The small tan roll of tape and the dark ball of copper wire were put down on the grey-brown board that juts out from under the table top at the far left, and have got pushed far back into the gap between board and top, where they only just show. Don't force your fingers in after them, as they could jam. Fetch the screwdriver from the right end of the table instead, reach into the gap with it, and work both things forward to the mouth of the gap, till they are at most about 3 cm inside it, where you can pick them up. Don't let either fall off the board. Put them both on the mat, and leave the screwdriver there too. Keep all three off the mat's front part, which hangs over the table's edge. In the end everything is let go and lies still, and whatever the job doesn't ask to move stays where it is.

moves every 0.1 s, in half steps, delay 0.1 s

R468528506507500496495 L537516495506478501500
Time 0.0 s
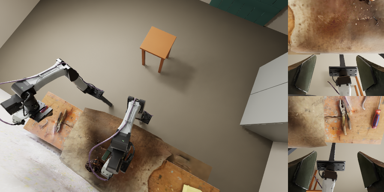C576 R348726278480588457411501545087 L468725215477587456412502548087

R437556513515502493495 L574530490512454504500
R410582516520502490492 L606542486516434506500
R402592511521498489495 L610542486517428508500
R403588508518494488492 L606540486515428509500
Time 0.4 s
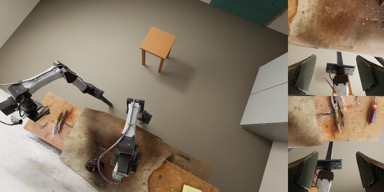C576 R340732281481591465413500549081 L478729213485589458405499532087

R406582509517492489495 L603540486515428509500
R407582511517494489492 L606548484517426508500
R405582512517494489495 L605554482520426509500
R403578513516494492492 L606554484520424509500
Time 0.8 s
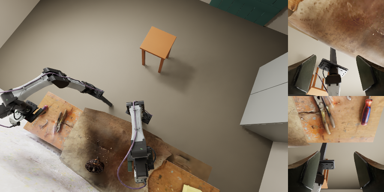C576 R323749284489597478413501550070 L498736211498593462401493488087

R399572513516496495495 L606554484520424509500
R403568515517496496493 L604554485520424509500
R407570515515496497500 L603554483517424508500
R420574516513496498500 L601550480514422507500
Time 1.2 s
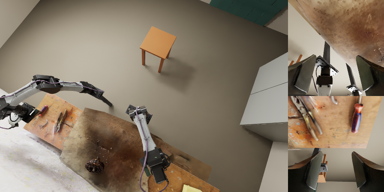C576 R310762285495599485413503549063 L514745209505596473411492455087

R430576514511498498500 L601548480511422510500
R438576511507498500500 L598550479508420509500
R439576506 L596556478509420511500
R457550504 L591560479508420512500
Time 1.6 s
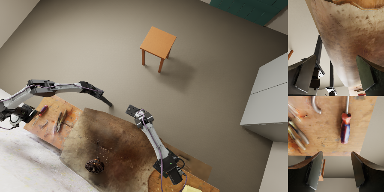C576 R298777287497600491413502549060 L533756206509599485439493421087

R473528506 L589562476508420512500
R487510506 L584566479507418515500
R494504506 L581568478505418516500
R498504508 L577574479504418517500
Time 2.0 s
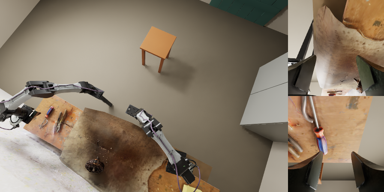C576 R294781286495599490413501549060 L547767202507599492475494403087

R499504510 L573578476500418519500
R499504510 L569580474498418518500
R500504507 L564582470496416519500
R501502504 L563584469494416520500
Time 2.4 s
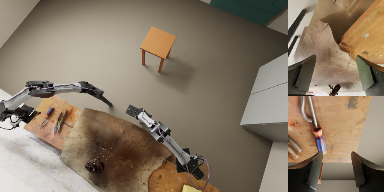C576 R293782287495599491413500548060 L560780200502600496515495401087

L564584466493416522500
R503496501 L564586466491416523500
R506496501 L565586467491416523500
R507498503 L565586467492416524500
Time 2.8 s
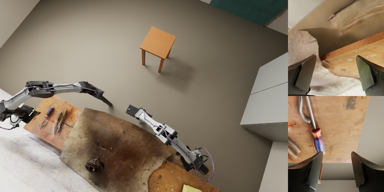C576 R293782287495599491413500548060 L571794197497600493553496415087

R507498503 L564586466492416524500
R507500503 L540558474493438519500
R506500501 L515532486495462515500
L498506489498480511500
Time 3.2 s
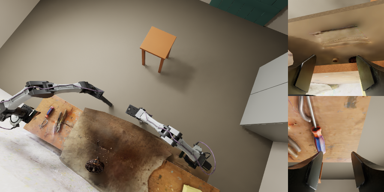C576 R293782287495600491413500548060 L581807193493599488579498439087

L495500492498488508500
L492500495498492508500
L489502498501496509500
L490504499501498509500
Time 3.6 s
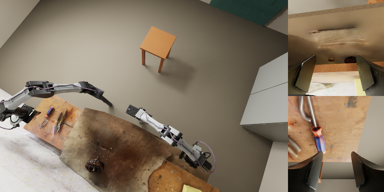C576 R293782287496600491413500548060 L582807192493599486583498444087

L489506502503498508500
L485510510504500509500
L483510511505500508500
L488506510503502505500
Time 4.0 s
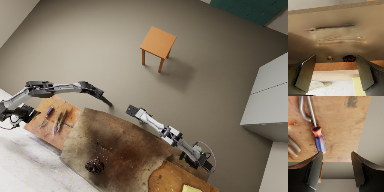C576 R293782287496600491413500548060 L582806191492599485583498445087

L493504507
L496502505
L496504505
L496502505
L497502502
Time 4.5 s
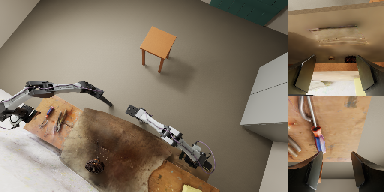C576 R293782287496600491413500548060 L581807192490599486583500445087

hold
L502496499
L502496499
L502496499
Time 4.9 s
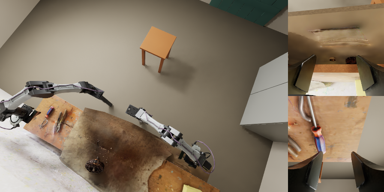C576 R293782287496600491413500548060 L580808192489599487583501445087

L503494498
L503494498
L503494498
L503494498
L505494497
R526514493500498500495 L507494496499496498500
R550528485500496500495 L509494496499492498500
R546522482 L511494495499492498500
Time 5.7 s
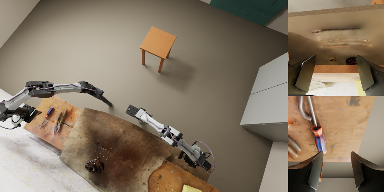C576 R297785289500600494412503548057 L580808192489599487583502445087

R532506465491496515500 L513494494499490498500
R515496457486500523500 L515494493499488498500
R515498461487502520500 L515494493499486498500
R499506465489502519500 L516494492499486498500
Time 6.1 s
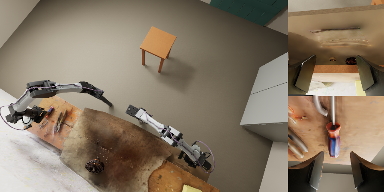C576 R306791288504600496411506545056 L580808192489599487584502445087

R487512468489504517500 L518494491499486498500
R478510474489504517500 L518494491498486497500
R478506476491504515500 L516496492498488497500
R480504477492504513500 L515498493499488498500
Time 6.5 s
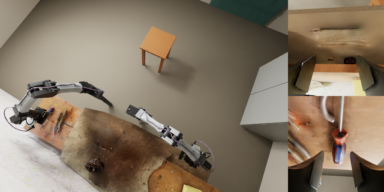C576 R309796286502600494411504545056 L581807192490599486586502448087

R483504478493504512500 L516498492499488498500
R484506479493502512500 L516498492499488498500
R488510482494502509500 L516498492501488497500
R488514482495502508500 L514502496501490497500
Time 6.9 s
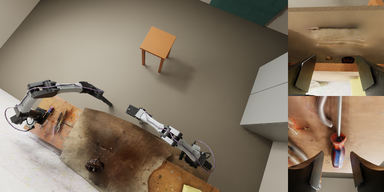C576 R308797285500600493411503545056 L582807191491599486587501451087

R486508483495502508500 L512504497501492497500
R486506483495502508500 L511504498502494499500
R489506483497502507500 L509506496501494497500
R490506485496502505500 L511506498
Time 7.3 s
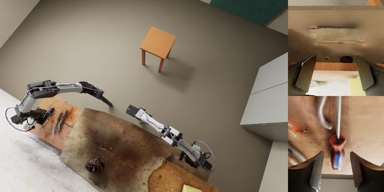C576 R308798285499600492411502545056 L582806191491598485588501453087

R490504485496502505500 L509506499
R491506487496502505500 L509506499
R494504487 L506506498
R496504491 L506506498
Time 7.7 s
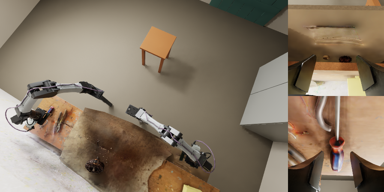C576 R307798284497600491411501545056 L583806191491598485589501455087

R498504494 L504506499
R499502498 L503506501
L501506502
L501504502
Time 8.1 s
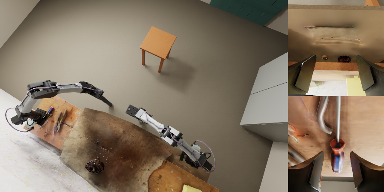C576 R307798283496599491411501546056 L583806190492598485589500455087

L500504500
hold
hold
hold
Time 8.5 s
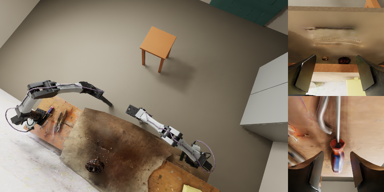C576 R307799283496600491411501546056 L583807190492599485589501455087

L500496500
hold
hold
hold
R498500501500500500460
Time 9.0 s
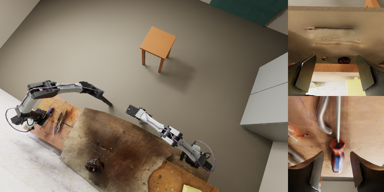C576 R307799283496600491411501546056 L583807190492599485589500455087

R498500501500500500460
R498500501500500500460
R498500501501500502471
R498500501500500500471
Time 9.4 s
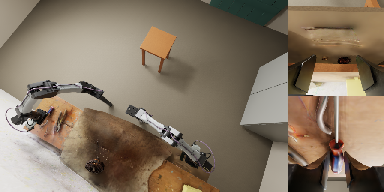C576 R307799283496600491411501546030 L583807190492599485589500455087

R500500500500500500471
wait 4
R502454503 L488470508503526498500
R503408505 L478444514507550493500
R529378498494504494490 L469420522510572489500
R555356488487508492490 L456420531515584490500
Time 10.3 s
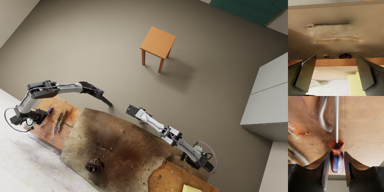C576 R306796283497600491411501546030 L584801190495599485584496446087

R602376477476516482490 L440426539520592494500
R635394458468522476490 L430426539520596494500
R655420445462524470490 L418440543523598495500
R665442443460526464490 L412448548523596495500
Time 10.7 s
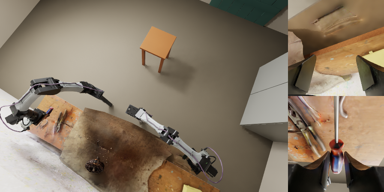C576 R316782279501598482415510551030 L581787192501599489556491418087

R660452439458528461490 L408434545514596489500
R648450430454532466490 L411404539503596479500
R640444421449532469490 L416388526488596470500
R635440415447532473490 L423392510477594465500
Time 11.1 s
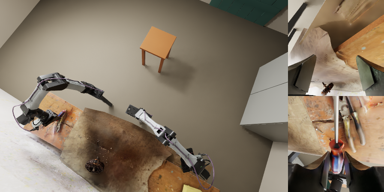C576 R341780273516594469425532558030 L565782200497600501515501401087

R632440414445532471490 L420414505475592466494
R631440412444534469490 L418430503475592466494
R629440412446534468490 L416436502475592469494
R628436410443534468490 L416432502474592467500
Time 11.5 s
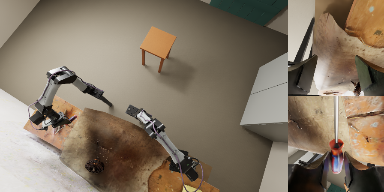C576 R364778265522584451440551561030 L548769204507599491471493405081

R623430406442532469490 L415430501470590469500
R622426404440534467490 L408430502470590472500
R619422404439534465490 L402436504469590475500
R613418403438536467490 L398442504470592479500
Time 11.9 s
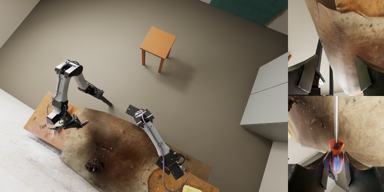C576 R383778258525573436454567558030 L535761207512597480437492423080

R607414400436540468490 L393450508469592485494
R604406396434542469490 L388452508469592489494
R602396396432544465490 L384458513468592492495
R601392394430546462490 L378460515466592496500
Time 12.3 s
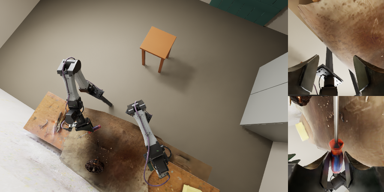C576 R406778250527559424470580551030 L518754211507594466410491458074

R598396398432548461490 L374468520468592502500
R596392402429550458490 L373472521467592505500
R554386422438542464490 L369478526469592511495
R512378437446534468490 L365484531469592515495
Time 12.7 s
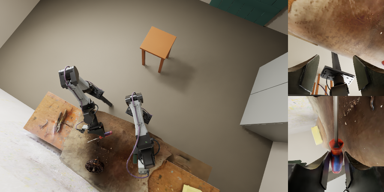C576 R429779240521542412485591540030 L497750216487589456401489507072

R485368448452526474490 L363488534471590521495
R486380457458518480490 L360492538470590524500
R493394467465512482490 L359494539471590528500
R498402471467508483490 L359494539470590531500
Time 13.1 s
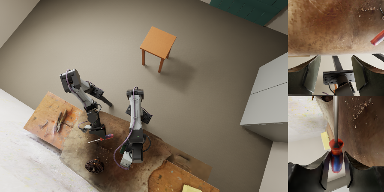C576 R429775236514533407493594532030 L478751223461583461414483548067

R499412477471506485490 L358492538470588534495
R501426483476502489490 L358490538470588534495
R499448491483500492490 L356488539469588537495
R499470496491500497490 L357486540470586538500
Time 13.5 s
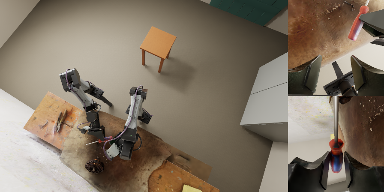C576 R429767233512524404499597524030 L460753230440576476440478577063

R500492500 L398486523476562532500
R503504501 L438486507482536524500
R503504501 L470486494486518519500
R503504501 L478488495488512515500
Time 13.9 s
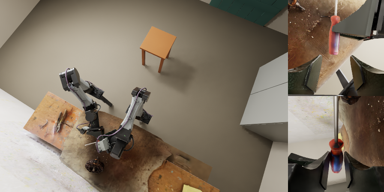C576 R429763232512519403501598519030 L444753236427567492471480594061

R501504502 L482490498492510513500
R501506502 L483490499493510512500
R501506502 L487490499492508510500
R501504502 L490492499494504506500
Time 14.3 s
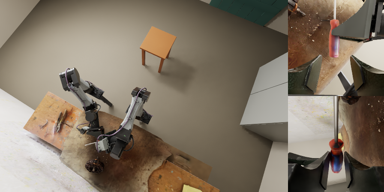C576 R429763232512519402501598519030 L443752235424564493475481595061

R501506502 L496496501
R501504502 L498496501
R501504502 L499496503
R501504502 L502498503
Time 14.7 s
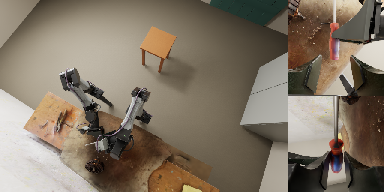C576 R429763232512519402501598519030 L442752235422563493477482596061

R501504502 L502498503
R501504502
R501504502
R501504502
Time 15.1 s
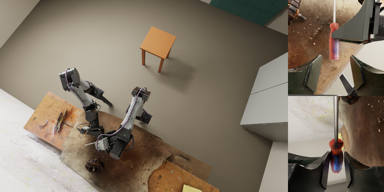C576 R429763232512519403501598519030 L442751235422562492477483596061

R501504502
R501504502 L496522501
R501504502 L493538500
L493538497
L492530488498496501494
L492522484496494501494
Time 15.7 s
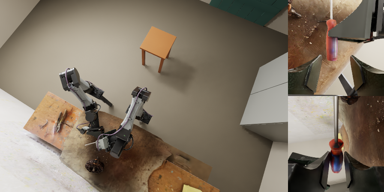C576 R429763232512519403501598519030 L441757237423563495478481596060

L491524487496494501500
L494520487496494501500
L496512486496494501500
L496510483496494501500
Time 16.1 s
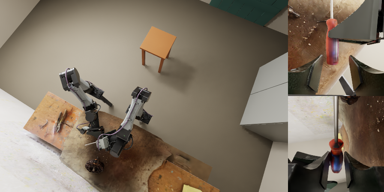C576 R429763232512519403501598519030 L440761237422562495478481596056

L496510486496494498500
L495516489496496498500
L496516491
L500512488499494498500
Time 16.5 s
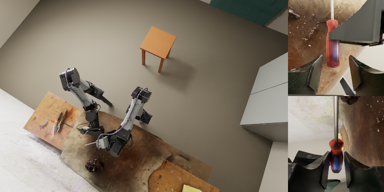C576 R429763232512519403501598519030 L439762237422562494479482596056

L501506487499494498500
L501502487499494498500
L502504489499494498500
L502504489499494498500
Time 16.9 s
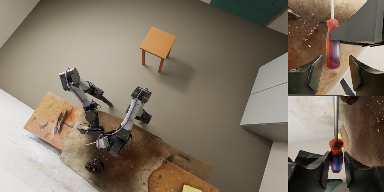C576 R429763232512519403501598519030 L439763237422562494479482596056

L502504489499494498500
L502502489
L503502493
L502502496
